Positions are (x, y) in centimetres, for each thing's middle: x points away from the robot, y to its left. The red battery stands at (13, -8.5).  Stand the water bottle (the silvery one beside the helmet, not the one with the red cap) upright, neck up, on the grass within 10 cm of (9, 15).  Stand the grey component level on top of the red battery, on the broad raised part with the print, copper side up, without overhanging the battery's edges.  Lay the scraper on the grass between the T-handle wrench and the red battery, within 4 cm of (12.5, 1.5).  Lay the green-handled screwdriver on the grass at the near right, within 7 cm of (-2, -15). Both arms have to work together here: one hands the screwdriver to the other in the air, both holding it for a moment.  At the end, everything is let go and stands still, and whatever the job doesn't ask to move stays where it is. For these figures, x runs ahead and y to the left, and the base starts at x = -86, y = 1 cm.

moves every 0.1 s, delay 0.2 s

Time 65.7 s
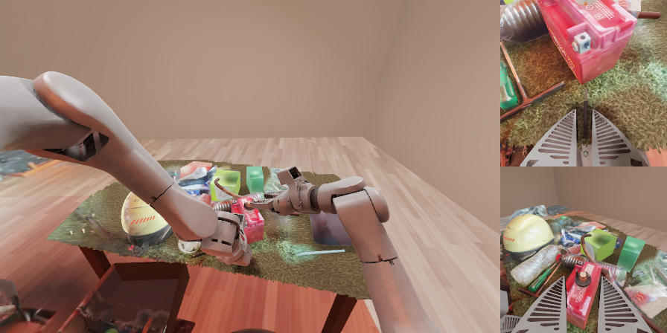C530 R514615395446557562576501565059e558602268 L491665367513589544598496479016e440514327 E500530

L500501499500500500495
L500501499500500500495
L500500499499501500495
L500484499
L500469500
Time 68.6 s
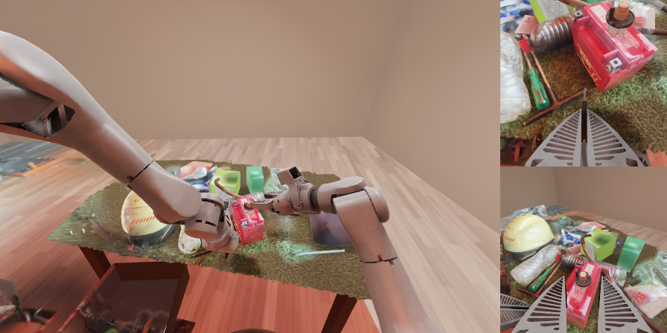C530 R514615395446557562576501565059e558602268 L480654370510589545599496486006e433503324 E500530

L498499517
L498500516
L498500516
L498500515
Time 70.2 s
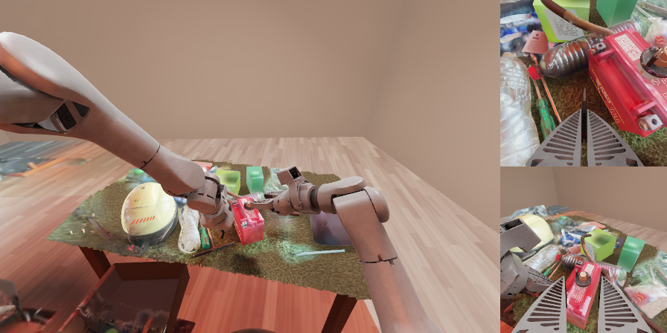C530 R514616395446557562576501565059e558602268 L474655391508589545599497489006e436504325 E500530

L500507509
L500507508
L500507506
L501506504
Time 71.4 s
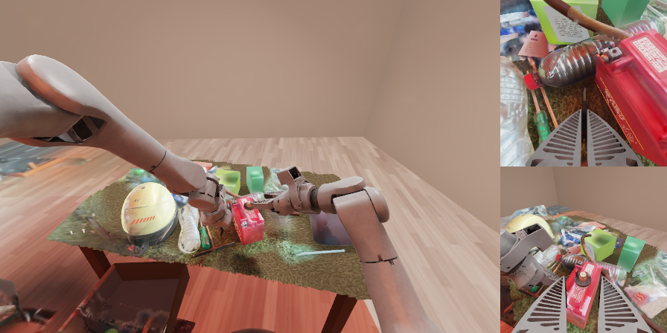C530 R514616395446557562576501565059e558602268 L472660399508589545599496489006e439509326 E500530

L501506503
L501506503
L502506502
L502506502
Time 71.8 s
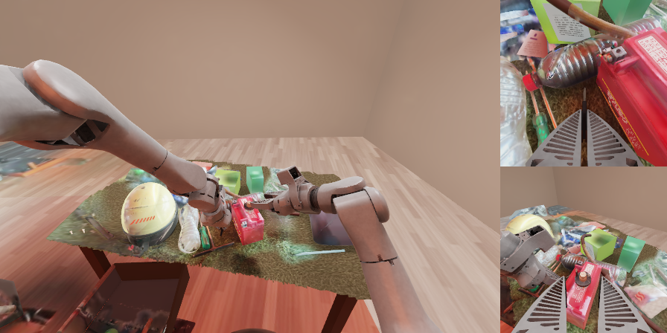C530 R514616395446557562576501565059e558602268 L471662400508589545599496489006e439511327 E500530

L502506502
L502505502
L502504501
L502503501
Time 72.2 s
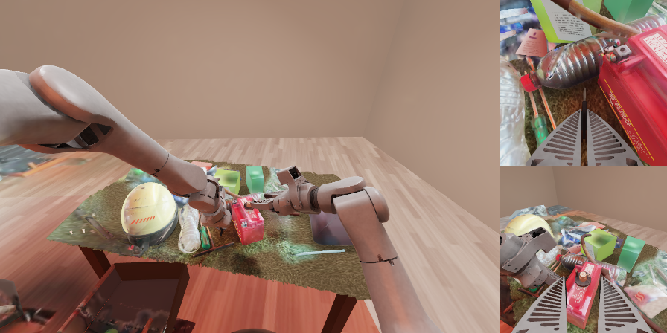C530 R514616394446557562576501565059e558602268 L471664401508589545599496489006e440512327 E500530

L503502500
L503501500
L503501500
L502501500
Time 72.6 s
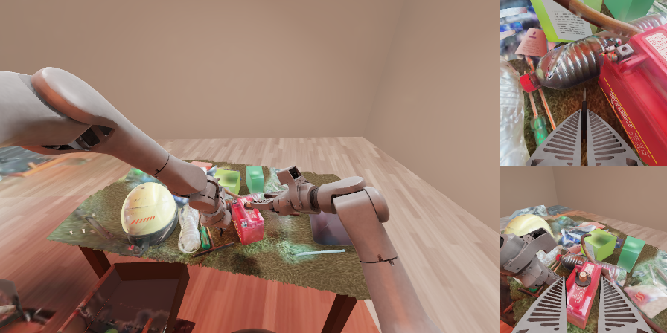C530 R514616394446557562576501565059e558602268 L471664401508589545599496489006e440513327 E500530

L502501500
L502501500
L503501500
L503501500
L502501500
L502501500
L502501500
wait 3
L500500500500500499529
L500500500500500500529
L499496499500500500523
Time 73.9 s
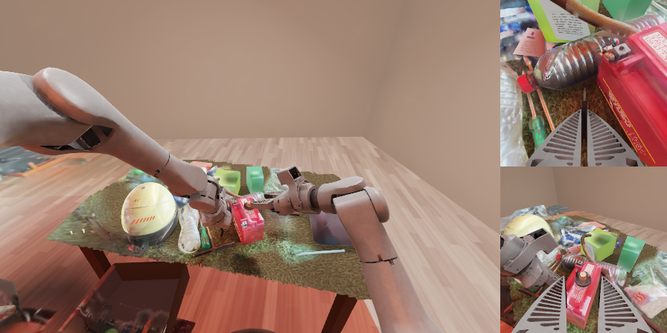C530 R514616394446557562576501565060e558602268 L472664401509589545599496488009e440513327 E500530

L499492499500500500505
L497481499
L496472498
L496467498
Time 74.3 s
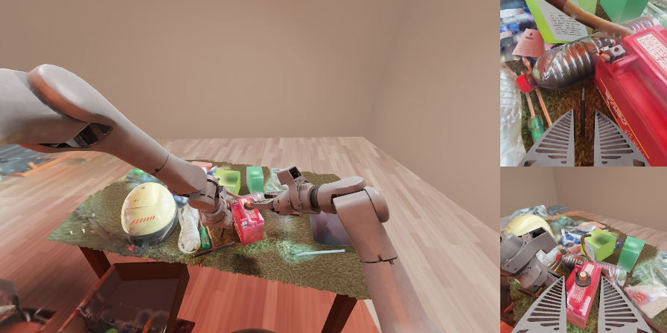C530 R514616394446557562576501565060e558602268 L473662400510589545599495487034e439511327 E500530

L496467498
L497480499
L498492501
L498498500
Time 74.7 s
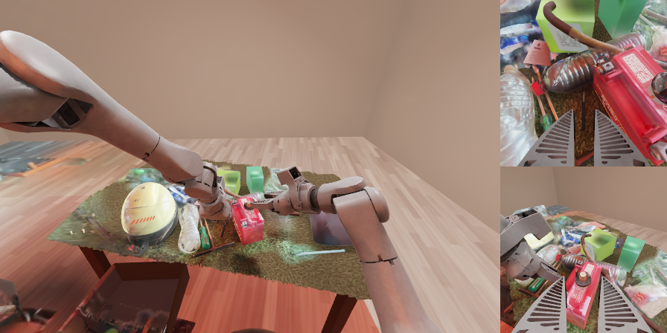C530 R514616394446557562576501565060e558602268 L472651399510589545599496487034e436503324 E500530

L498499500
L498499500
L498499500
L498499500
L498499500
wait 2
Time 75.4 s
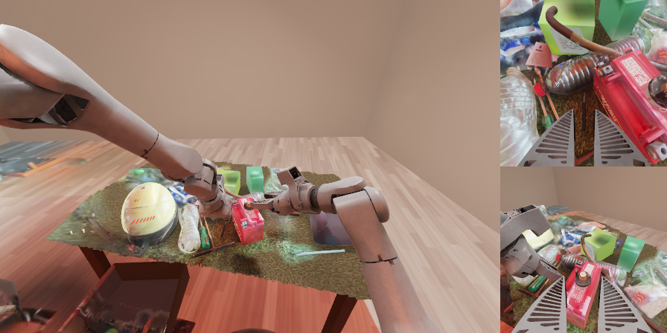C530 R514616394446557562576501565060e558602268 L472650399509589545599496488034e436501324 E500530

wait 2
R499500500e500500500
R498498501e502500500
R497497501501500501500e504500501
R494494502e506500502
R493494502501499502500e507500503
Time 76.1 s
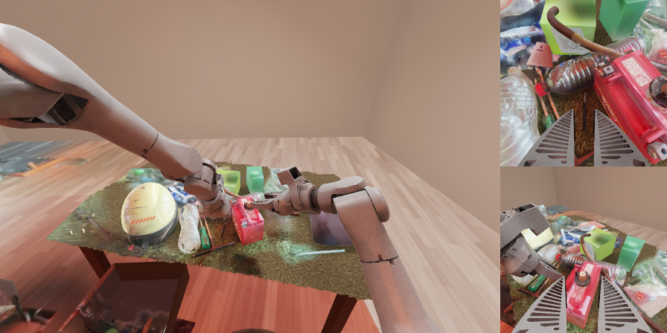C530 R514615395446557562576501565060e558602268 L472650399509589545599496488034e436501324 E500530

R491492503501498502500e508499505
R492491504502498502500e510499505
R491490504502499502500e512499505
R490490503501499503500e514499506
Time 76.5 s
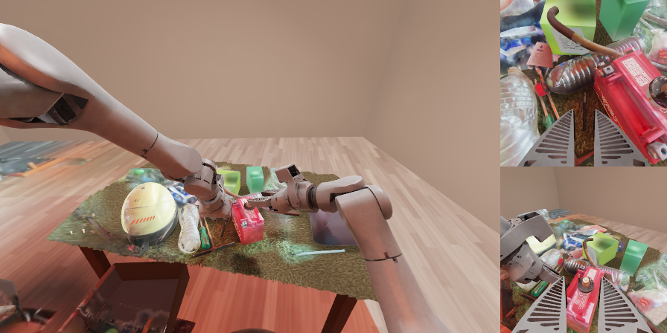C530 R511613395444555562575503566060e561602269 L472650399509589545599496488034e436501324 E500530

R490490501501499503500e515498507
R491491501501499502500e516498507
R490491499500498502500e516497508
R490491498499499503500e517496509
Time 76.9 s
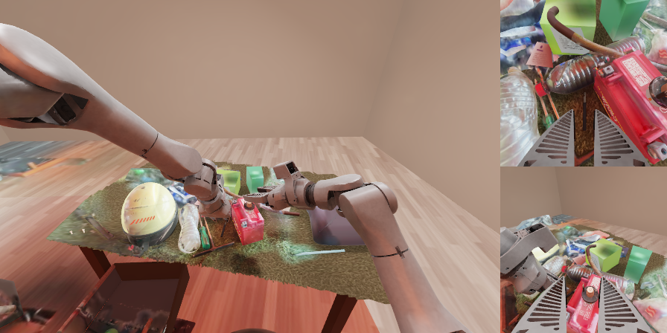C530 R507609396440551562574506567060e567601271 L472650399509589545599496488034e436501324 E500530

R491493497498499503500e518495508
R493495495498499502500e519495508
R494496493497499501500e519494508
R495498491497500501500e520493508
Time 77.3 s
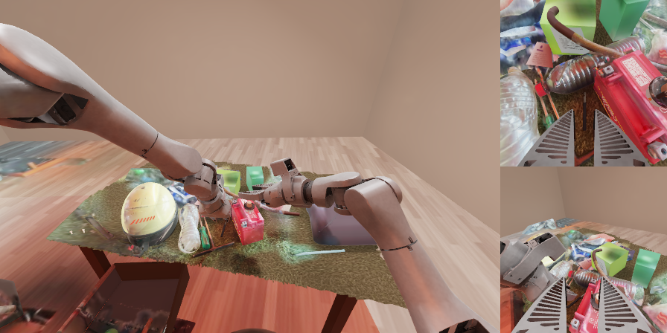C530 R503606395437549560573511568060e573599274 L472650399509589545599496488034e436501324 E500530

R496498490496500501500e520493507
R497499489496500501500e519492508
R499500488495499500500e519491508
R500501486495499499500e519491508
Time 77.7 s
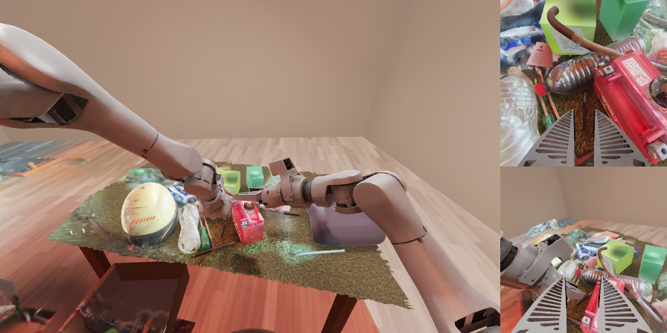C530 R501605390435551557572517567060e581597276 L472650399509589545599496488034e436501324 E500530

R502503486494500499500e519490507
R504504484494500499500e518490506
R506504484494500498500e517490506
R506505483494500498500e516490506
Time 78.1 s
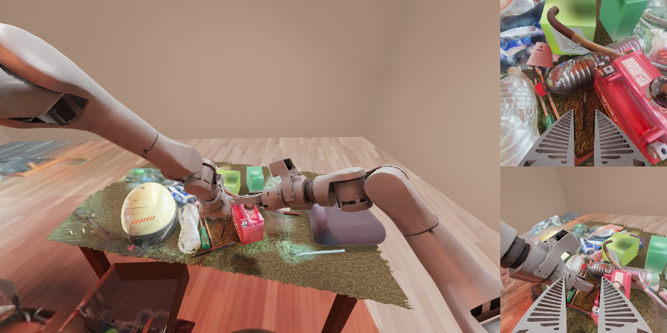C530 R501606384435555552572523566060e588593279 L472650399509589545599496488034e436501324 E500530

R507505483494500497500e516490506
R508505483494500497500e515490505
R508504483494500497500e514490505
R508505484494500497500e513491504
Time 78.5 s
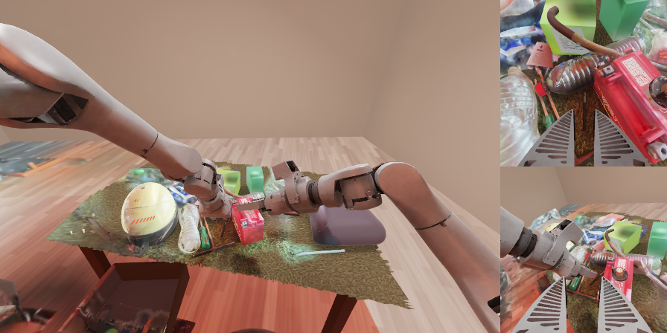C530 R503607377436561547572527563060e595590281 L472650399509589545599496488034e436501324 E500530

R509504485495500497500e511491503
R509504486495500497500e510492502
R507503488496500498500e509493502
R506503490497499498500e508494502
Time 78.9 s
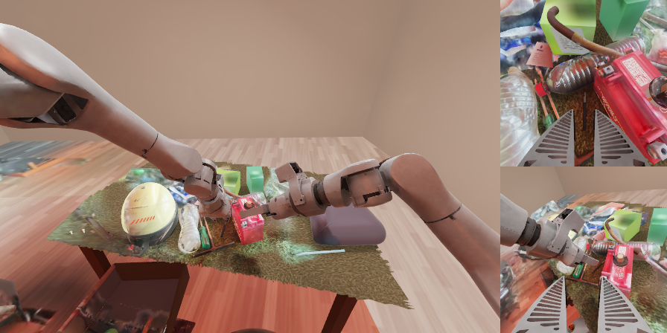C530 R506609370438567541573530561060e599586282 L472650399509589545599496488034e436501324 E500530

R505502492497500498500e506495502
R504502494e504497502
R502501497e502498500
R500501498e501499500
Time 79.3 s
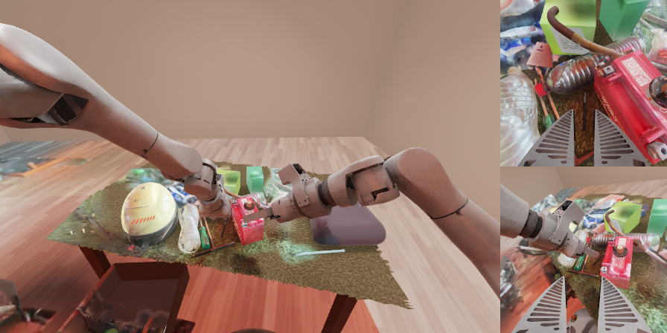C530 R508609366440570538574531560060e602584282 L472650399509589545599496488034e436501324 E500530

hold
hold
hold
hold
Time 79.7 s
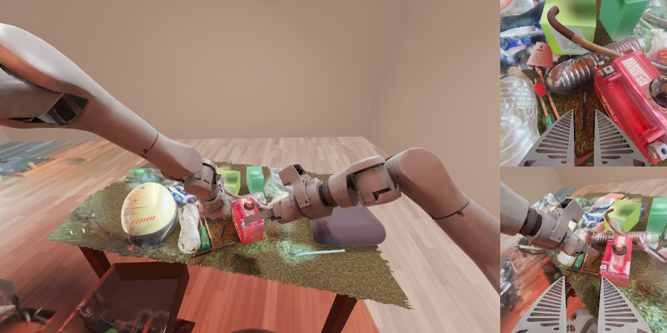C530 R509610366440570538574531559060e603584282 L472650399509589545599496488034e436501324 E500530

hold
R497501498498499501500e500498504
R489505495495497502500e498496510
R480510491490494504500e495493518
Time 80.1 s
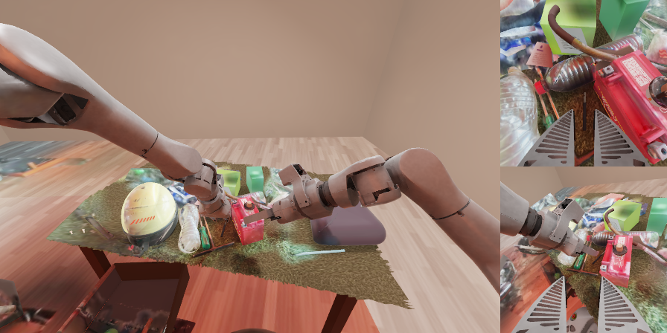C530 R509610366440570538574531559060e603584283 L472650399509589545599496488034e436501324 E500530

R473511489486493505500e492489525
R471511488483493505500e491485531
R473509490481493505500e491480535
R479506495480495505500e491476536
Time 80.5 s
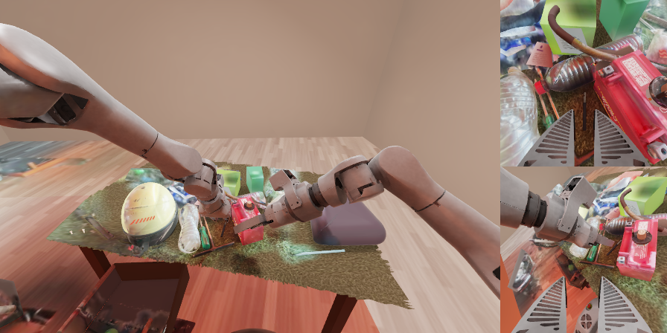C530 R500616360434572520567545559060e601581289 L472650399509589545599496488034e436501324 E500530

R487502502481497504500e492472536
R496500510482500502500e493469534
R504497519484503501500e494467532
R510494528487506500500e495467528
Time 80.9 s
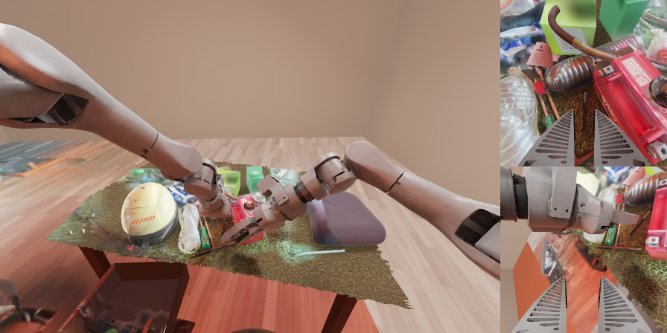C530 R492622355429570493560566546060e598572301 L472650399509589545599496488034e436501324 E500530

R514491533490507499500e496469523
R516489534494507499500e497472519
R514489529496506500500e499478513
R509491519498504500500e500486508
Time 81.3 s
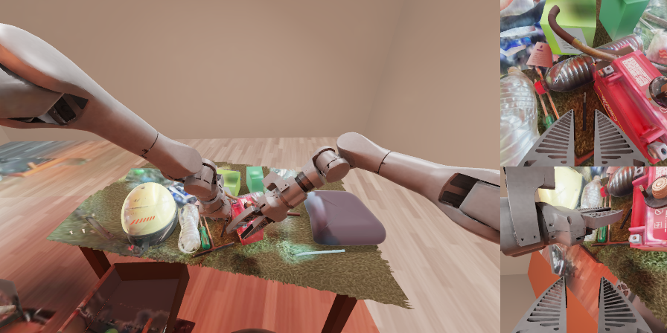C530 R496622363428568486563573528060e596561311 L472650399509589545599496488034e436501324 E500530

R504494510e500493504
R501497502
hold
hold
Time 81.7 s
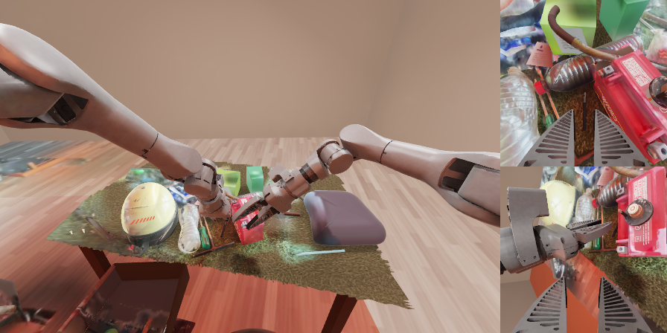C530 R499620369427567487564573523060e596556314 L472650399509589545599496488034e436501324 E500530

hold
L499502499500497500500e500503501
L495505495501490501500e499508502
L490509487501482503500e498514504
L482514473499476504500e498519504
L476517461496474505500e497520504
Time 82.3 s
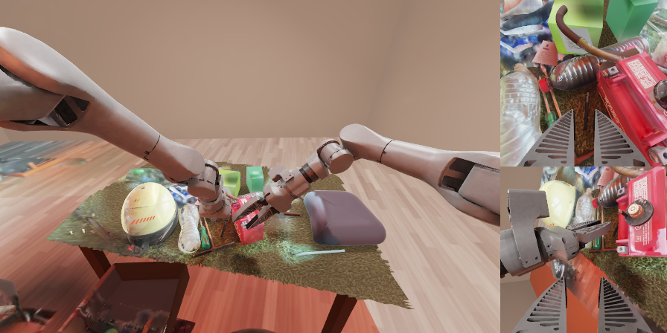C530 R499619369427568487564573523060e596556314 L470650398503588547600497498034e436503324 E500530

L475515457495477505500e497519503
L482511466496484504500e498513502
L492507483498493502500e499507501
L499503495
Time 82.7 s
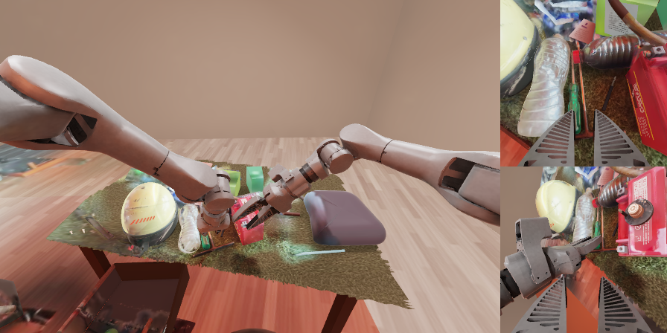C530 R499619369427568487564573523060e596556314 L462654384483590541596505529034e435509325 E500530

hold
hold
hold
hold
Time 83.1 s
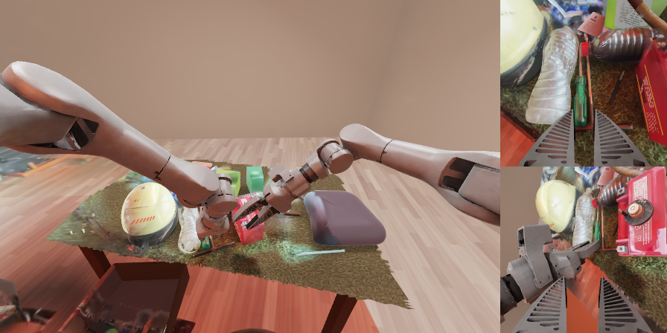C530 R499619369427568487564573523060e596556314 L461655381481590539594506533034e435510326 E500530

hold
hold
L504483500493501495540
L509464499486503491540
L493456508484504489540
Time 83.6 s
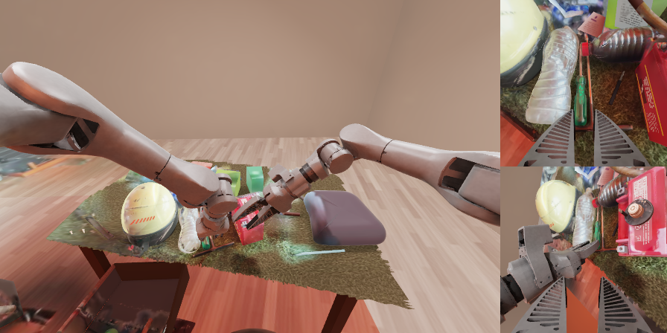C530 R499619369427568487564573523060e596556314 L461655380482591537594506532042e433509325 E500530

L476461511484504489523
L480477509491501493512
L493491505498500498500
L501499500
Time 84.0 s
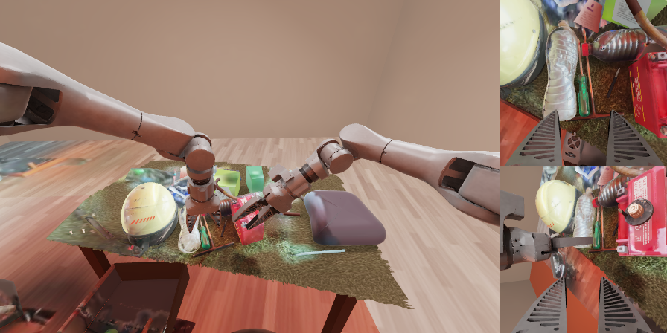C530 R499619369427568487564573523060e596556314 L458641380495598517596500527089e425500321 E500530

L502499500
L502499500
L502499500
L502499500
L502499500
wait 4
L498500502499500499500e497503500
L491502507497501497500e491512500
L477506509495501496500e484522500
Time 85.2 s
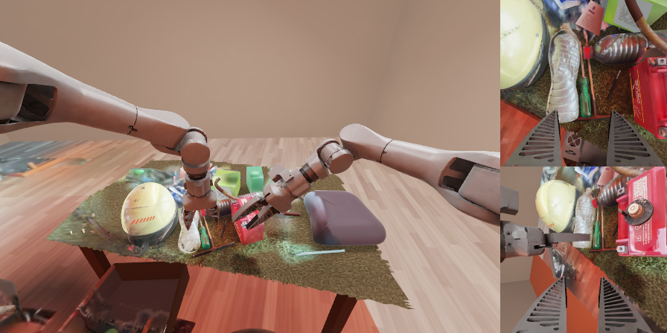C530 R499619369427568487564573523060e596556314 L458639381497599516596499527090e424500320 E500530

L459512504494500497500e480527499
L453514498493499498500e481526497
L461512495494498499500e487519498
L477510494497498501500e494510499
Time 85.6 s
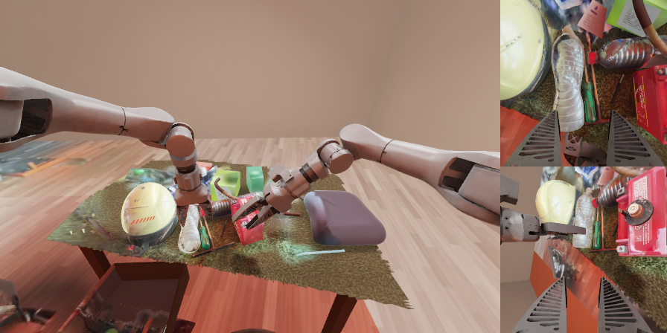C530 R499619369427568487564573523060e596556314 L450640385503599511597494526090e419506320 E500530

L490505497
L496502500
L495502501
L495502501
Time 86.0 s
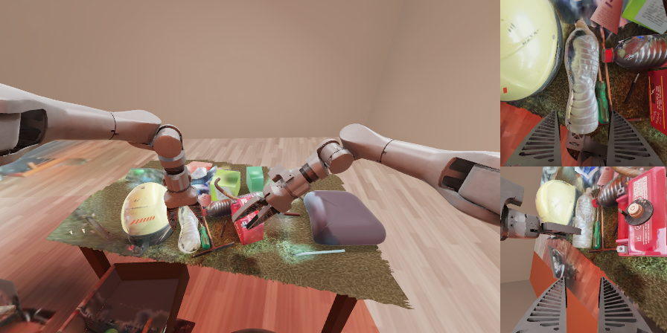C530 R499619369427568487564573523060e596556314 L444642383504600507596494527090e416510319 E500530

L495502501
L495502501
L495502501
L496502500
L498501500
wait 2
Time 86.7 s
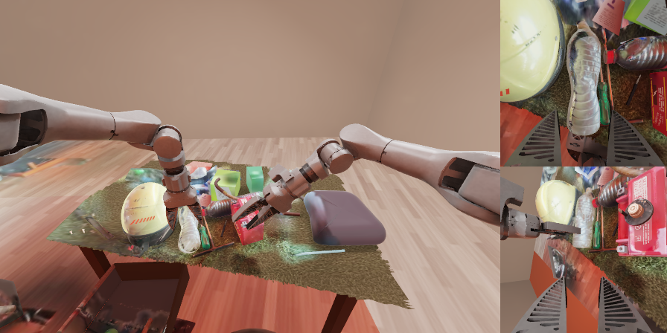C530 R499619369427568487564573523060e596556314 L443642383503600508596495527090e416510319 E500530

hold
L499516501e505509504
L499544502e513526510
L500552501e515531511
L501532497e510520506
L502510498
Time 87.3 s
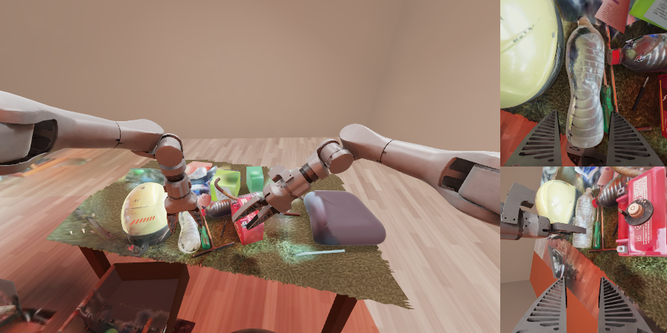C530 R499619369427568487564573523060e596556314 L441652384502600508596495528090e418514321 E500530

L502501501
L502501501
L502501501
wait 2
L501500501500500499460
L501500501500500499460
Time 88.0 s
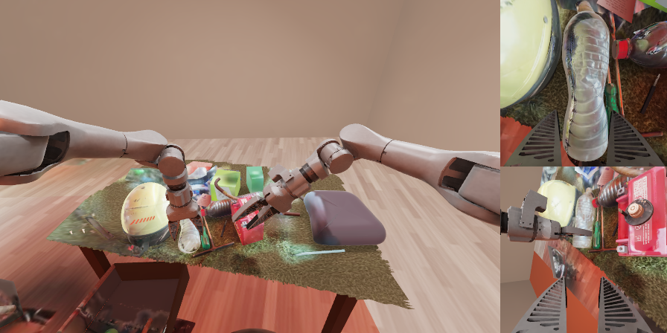C530 R499619369427568487564573523060e596556314 L442657384502600507596496528090e420519322 E500530

L501500500500500500460
L501500499500500500460
L501500499500500500460
L500493500
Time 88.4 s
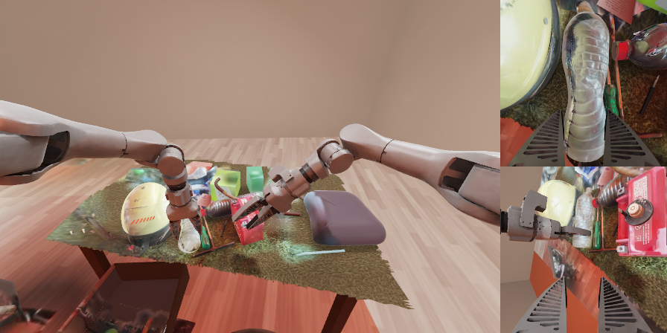C530 R499619369427568487564573523060e596556314 L442657384503600508596495528075e420518322 E500530

L501486500
L499481500508501501490
L497479499516502502490
L494482498520502502490
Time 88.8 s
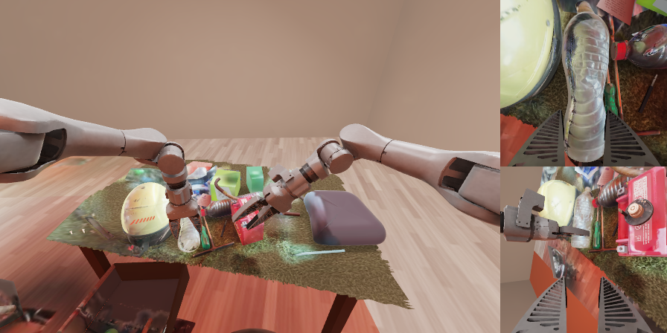C530 R499619369427568487564573523060e596556314 L442654384502600509596496527075e417517320 E500530

L494486499520501501490
L494490497520501501490e470496473
L495491497520501502490e476500477
L500486503521502501490
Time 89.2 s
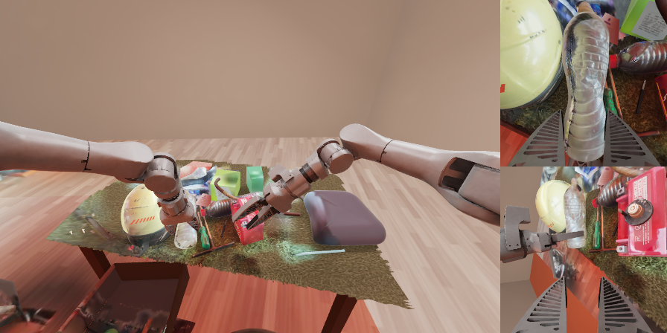C531 R498625364428568487564573524060e595561309 L438656377498594535597494523075e401519303 E500530

L497491499520502501490
L495498494519501502490
L496500494518501502490
L497502493518501501490e500528500
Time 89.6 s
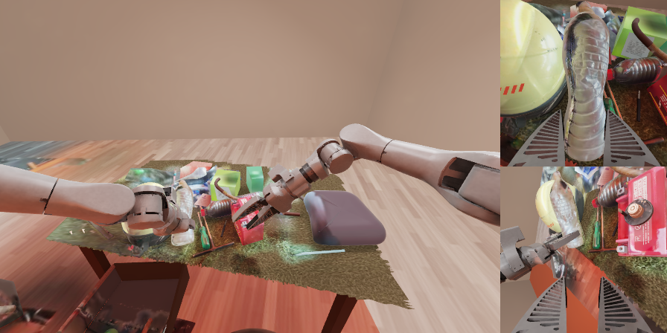C531 R498625364428568487564573524060e595561309 L436652379496579561598492516074e393523295 E500530

L496503493518501502490e505532505
L498502496519502502490
L497507494518502502490
L496511491517501503490
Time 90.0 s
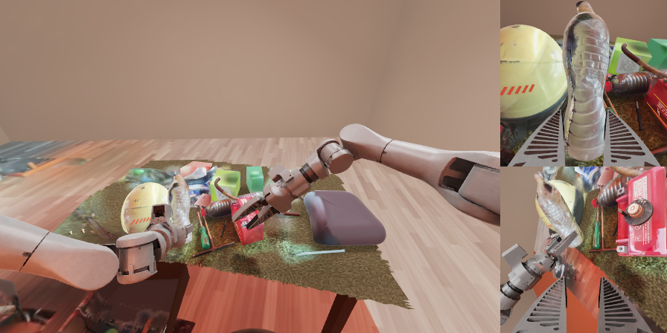C531 R498625364428568487564573524060e595561309 L434651380496558581599492511074e392535294 E500530

L497511492517502503490
L486526481516501505490
L484533476515500505490e504570454
L489531477514500504490e513564463
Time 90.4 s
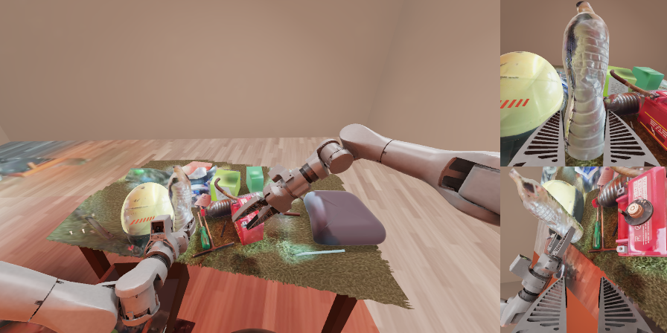C531 R498625364428568487564573524060e595561309 L436646385498532595600492505074e394555289 E500530

L495533477511501504490e520555473
L499527483509502502490
L502515491509502501490
L503509496510501501490
